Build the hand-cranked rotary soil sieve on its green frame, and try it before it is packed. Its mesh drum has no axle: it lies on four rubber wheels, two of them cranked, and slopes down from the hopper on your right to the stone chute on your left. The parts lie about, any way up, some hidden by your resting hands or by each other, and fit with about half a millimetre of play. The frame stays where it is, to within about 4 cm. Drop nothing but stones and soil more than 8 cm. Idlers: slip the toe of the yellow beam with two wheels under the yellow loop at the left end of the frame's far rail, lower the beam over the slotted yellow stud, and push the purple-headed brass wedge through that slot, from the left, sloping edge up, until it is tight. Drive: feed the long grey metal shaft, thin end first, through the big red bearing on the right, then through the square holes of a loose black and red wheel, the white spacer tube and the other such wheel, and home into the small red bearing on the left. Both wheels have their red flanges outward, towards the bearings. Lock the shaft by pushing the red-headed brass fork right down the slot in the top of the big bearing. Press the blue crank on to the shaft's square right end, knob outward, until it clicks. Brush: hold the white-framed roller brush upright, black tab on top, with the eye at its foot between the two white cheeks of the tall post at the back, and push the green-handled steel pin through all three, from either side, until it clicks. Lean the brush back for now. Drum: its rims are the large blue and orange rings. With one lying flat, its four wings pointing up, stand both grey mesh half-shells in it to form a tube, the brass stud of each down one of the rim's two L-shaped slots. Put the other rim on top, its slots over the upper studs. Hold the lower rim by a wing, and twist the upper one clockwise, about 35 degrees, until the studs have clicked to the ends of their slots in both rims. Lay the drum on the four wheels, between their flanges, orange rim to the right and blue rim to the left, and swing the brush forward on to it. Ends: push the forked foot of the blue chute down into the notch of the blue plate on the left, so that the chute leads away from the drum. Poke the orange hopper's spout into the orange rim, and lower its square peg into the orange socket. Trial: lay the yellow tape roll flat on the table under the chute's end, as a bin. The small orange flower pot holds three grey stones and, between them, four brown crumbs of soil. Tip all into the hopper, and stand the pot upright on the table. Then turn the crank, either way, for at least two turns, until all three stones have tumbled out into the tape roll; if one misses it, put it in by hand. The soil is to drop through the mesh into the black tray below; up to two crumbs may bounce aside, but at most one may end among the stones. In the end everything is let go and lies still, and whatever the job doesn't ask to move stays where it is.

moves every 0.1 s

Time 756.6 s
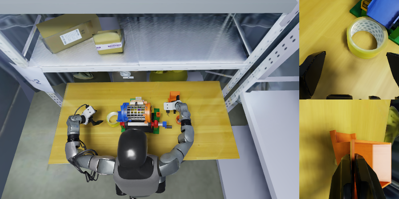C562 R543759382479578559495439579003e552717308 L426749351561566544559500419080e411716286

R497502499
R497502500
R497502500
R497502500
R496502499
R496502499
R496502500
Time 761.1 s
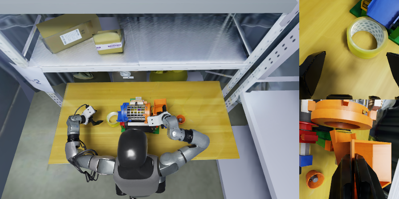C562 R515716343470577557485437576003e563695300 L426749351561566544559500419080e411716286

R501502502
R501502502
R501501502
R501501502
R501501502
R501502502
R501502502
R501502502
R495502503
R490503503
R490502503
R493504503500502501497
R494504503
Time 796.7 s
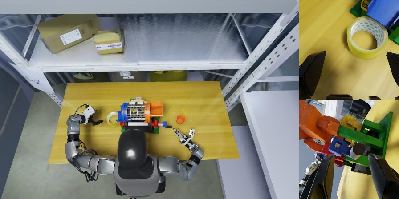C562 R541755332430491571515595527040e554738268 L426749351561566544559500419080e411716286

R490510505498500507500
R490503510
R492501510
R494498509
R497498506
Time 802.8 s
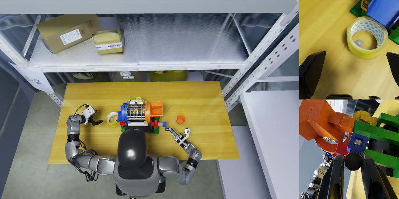C562 R533747332430489571511596525018e551739262 L426749351561566544559500419080e411716286

R499476513
R500480519
R501489523
R502495523
R503503523
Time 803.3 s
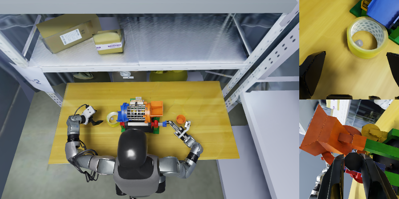C562 R533739341431489571511596526018e552740271 L426749351561566544559500419080e411716286

R503508523
R504515521
R504520518
R504525510
R503528505
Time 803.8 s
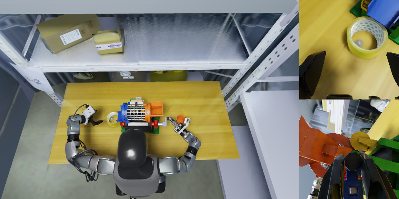C562 R534746348431487571509596526018e553739278 L426749351561566544559500419080e411716286

R503528497
R502528490498499498490
R501522483
R499518478
R498508476
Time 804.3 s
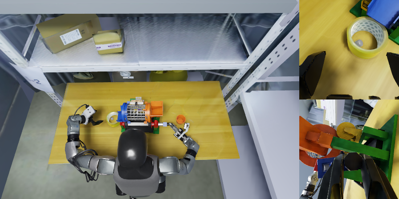C562 R535756342431489571510596525018e553739274 L426749351561566544559500419080e411716286

R497501476
R496493477
R496488479
R496482484
R496477488
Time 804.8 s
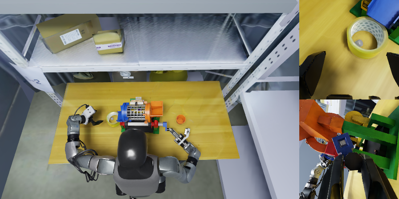C562 R534752332430489571511596525018e552739265 L426749351561566544559500419080e411716286

R496474495
R496472501
R498474509
R499476515
R501484521
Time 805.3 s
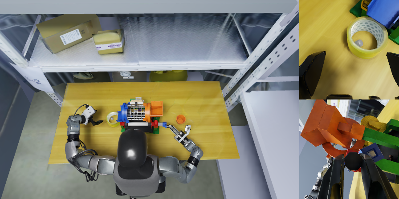C562 R533741335430488571511596526018e552739265 L426749351561566544559500419080e411716286

R501490523
R503498523
R503504524
R504512522
R504517520
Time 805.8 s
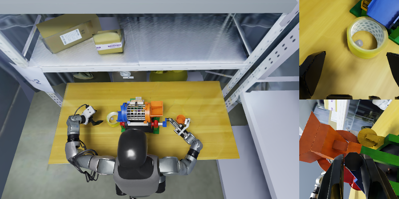C562 R533741346430489571510596525018e553739275 L426749351561566544559500419080e411716286

R504522514
R504526510
R503528501
R503529495
R502525487
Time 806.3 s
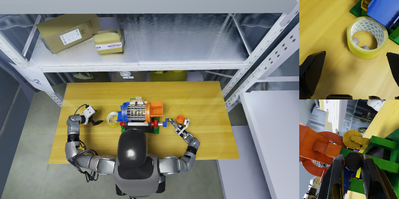C562 R535751347431488571510596526018e553738278 L426749351561566544559500419080e411716286

R500522482
R498514477
R497507476
R496498476
R496492478
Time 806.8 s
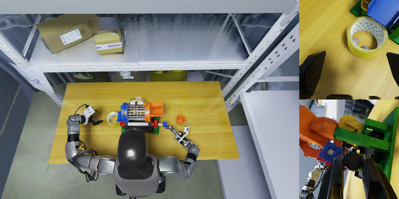C562 R535756338430489571510596526018e553739270 L426749351561566544559500419080e411716286

R496485481
R496480484
R496476491
R496473497
R497473505
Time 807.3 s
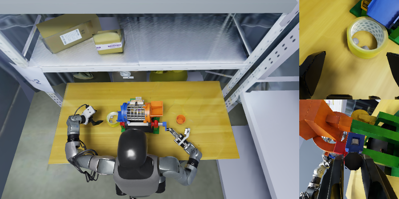C562 R533747332430490571511596525018e553738262 L426749351561566544559500419080e411716286

R499473510
R500480516
R501487517
R501492514
R501497508
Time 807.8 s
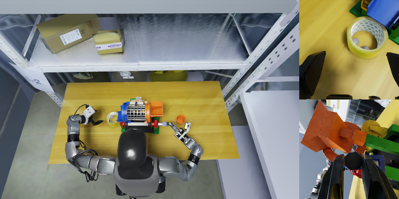C562 R533739338430489571511596526018e553739267 L426749351561566544559500419080e411716286

R501499507
R502500508
R502500509
R501501508
R501501508
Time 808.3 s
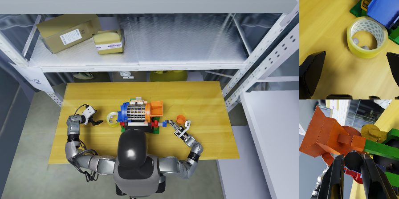C562 R533739341430489571510596525018e554739270 L426749351561566544559500419080e411716286

R501501508
R501501507
R501500504
R501500502
hold
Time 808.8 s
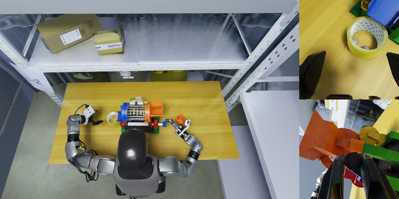C562 R533740343430489571510596525018e554738272 L426749351561566544559500419080e411716286

hold
hold
hold
hold
hold
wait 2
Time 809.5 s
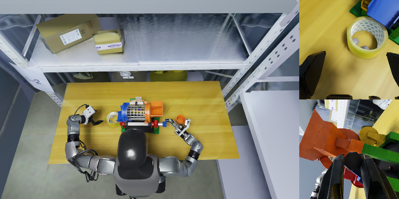C562 R533740343430489571511596525018e554738273 L426749351561566544559500419080e411716286

R501505508
R502510515
R503518516
R504523512
R504526505
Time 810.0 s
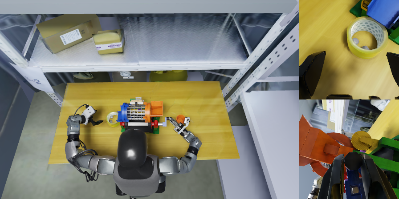C562 R534745348430488570510596526018e554738277 L426749351561566544559500419080e411716286

R504529500
R502520498
R500518493
R500515490
R500516489
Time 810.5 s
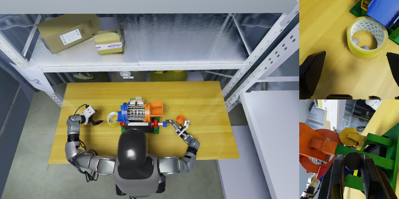C562 R535753346430489571511596526018e554738278 L426749351561566544559500419080e411716286

R499511492
R498508492
R498506491
R498506490
R498504491
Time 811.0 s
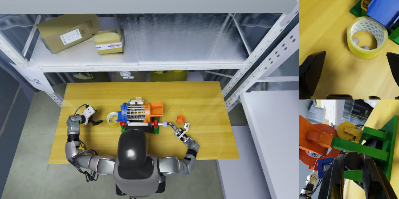C562 R535755343430489571511596526018e554738275 L426749351561566544559500419080e411716286

R498503492
R498503492
R498503493
R498502495
R498502498
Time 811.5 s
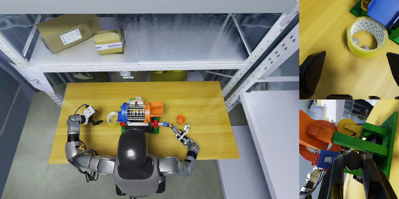C562 R535756340430489571511596526018e554738273 L426749351561566544559500419080e411716286

R498502499
R498502499
R498502499
R499502499
R499502499
R499502499
R499502499
R499502499
R499501499
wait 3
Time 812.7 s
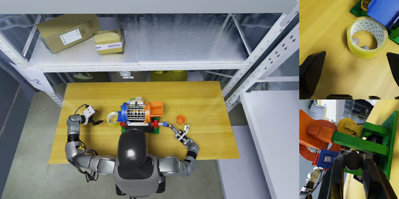C562 R535756340430489571511596526018e554739272 L426749351561566544559500419080e411716286

R498499490
R497496481
R496489479
R496484482
R496479487
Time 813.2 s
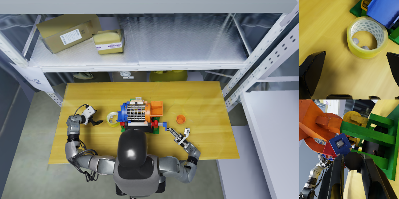C562 R534753333430490571512596525018e553738265 L426749351561566544559500419080e411716286

R496475491
R497472499
R497470505
R499473513
R500476519
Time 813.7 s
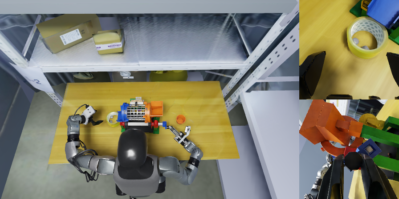C562 R533741334430489571510596526018e554738263 L426749351561566544559500419080e411716286

R501486523
R502494523
R503501523
R504507523
R504513521
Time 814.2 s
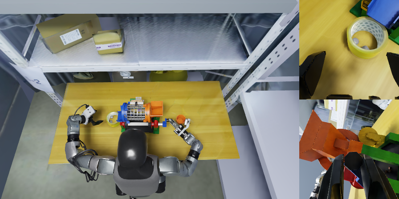C562 R533741345430490571511596525018e555738273 L426749351561566544559500419080e411716286

R505518518
R504523511
R504526506
R504526498
R503526492
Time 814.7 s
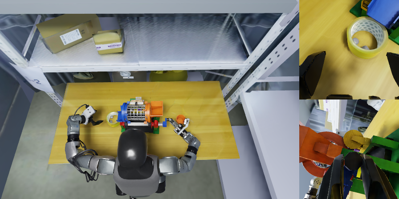C562 R534750348430489571510596525018e554737278 L426749351561566544559500419080e411716286

R501521486
R500518481
R498510477
R497504476
R497495477
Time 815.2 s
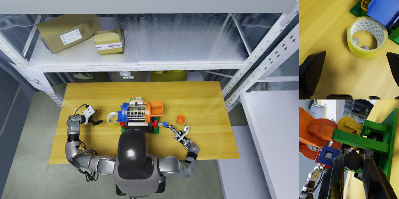C562 R535756338430489571510596525018e554738271 L426749351561566544559500419080e411716286

R497490479
R496483482
R496479486
R496475493
R497472498
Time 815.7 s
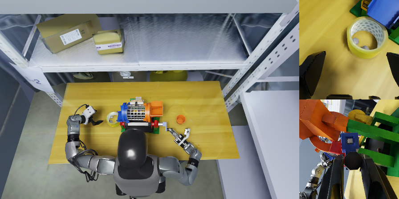C562 R533749332430491571512596524018e554737262 L426749351561566544559500419080e411716286

R498471506
R499471512e499503509
R500478519e500504517
R501485522
R503495523
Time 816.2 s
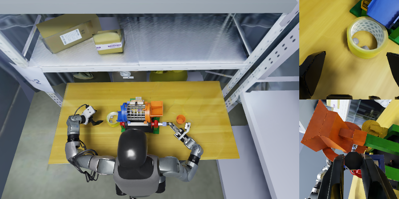C562 R533739339430489571511596526018e554738267 L426749351561566544559500419080e411716286

R503500524
R504508523
R504513521
R504518516
R505522513
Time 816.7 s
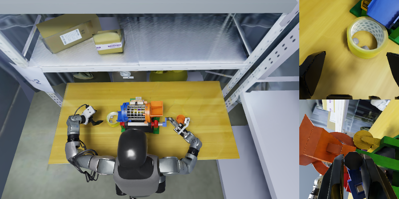C562 R533744347430489571510596525018e555738276 L426749351561566544559500419080e411716286

R504525505
R504527500
R503518498
R501515494
R500513491
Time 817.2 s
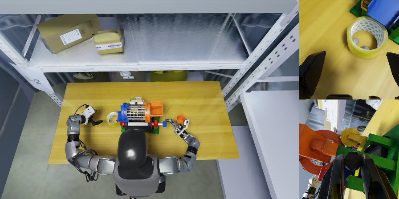C562 R535752347430489571511596525018e554738278 L426749351561566544559500419080e411716286

R500513490
R500508493
R499505494
R499504493
R499504492
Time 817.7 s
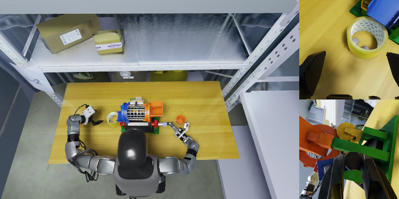C562 R535755343430489571511596525018e554738275 L426749351561566544559500419080e411716286

R499502493
R499502493
R499502493
R499502494
R499501497
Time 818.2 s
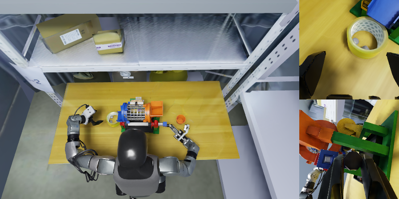C562 R535756340430489571511596525018e554738273 L426749351561566544559500419080e411716286

hold
hold
hold
R499499491
R498496482
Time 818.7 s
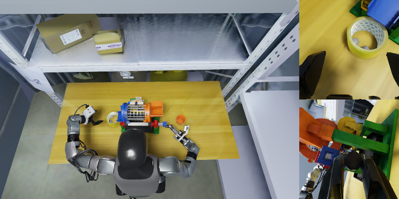C562 R535756338430489571511596526018e554738271 L426749351561566544559500419080e411716286

R497490479
R497485482
R497480487
R497476491
R497473498
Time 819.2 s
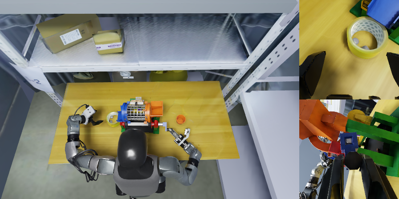C562 R534749332430491571512596524018e554737262 L426749351561566544559500419080e411716286

R497471503
R499473510
R500475516
R501483521
R502490523
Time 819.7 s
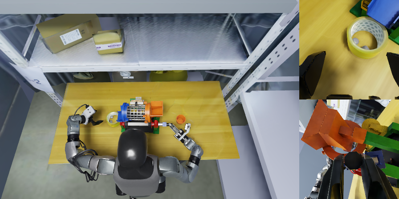C562 R532740338430489571511596526018e555737266 L426749351561566544559500419080e411716286

R503498523
R504503523
R504510521
R504514519
R505519514
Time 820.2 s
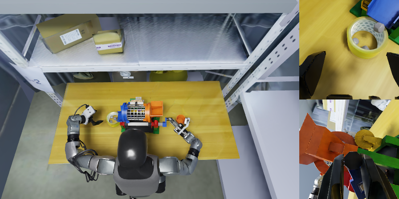C562 R533743347430489571510596525018e555737275 L426749351561566544559500419080e411716286

R504522510
R504524504
R504526498
R503517497
R501513494
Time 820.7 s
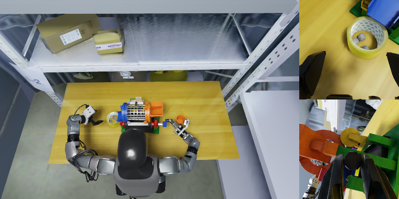C562 R534752347430489571510596525018e555737278 L426749351561566544559500419080e411716286

R501511492
R501512490
R500507493
R500504494
R500503494
